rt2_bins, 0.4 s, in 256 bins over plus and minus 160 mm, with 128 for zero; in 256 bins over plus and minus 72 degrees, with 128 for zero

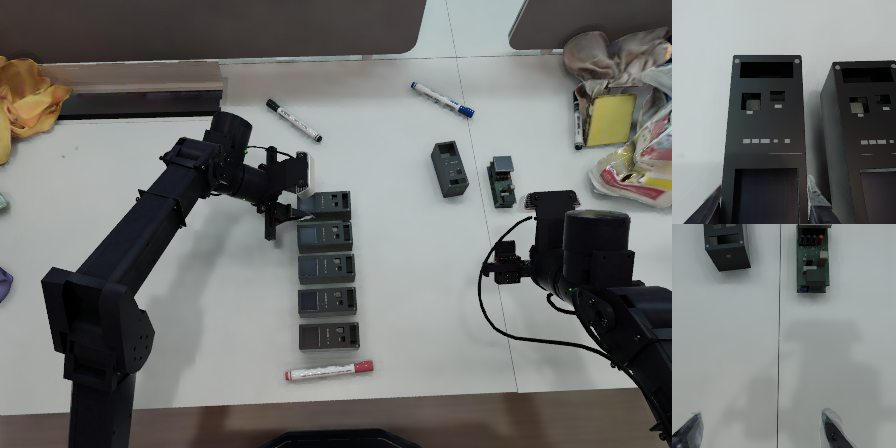R 363 -294 129, 56 1 -83, 3 -100 0, 57. L 488 39 42, 1 -73 -69, -100 -1 -1, 39. Camera 158 -3 756, 38 -2 -93, -3 -100 1

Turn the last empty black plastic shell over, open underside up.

0 198 151 106 128 123 135 87 128 129 148 129 128 128 97
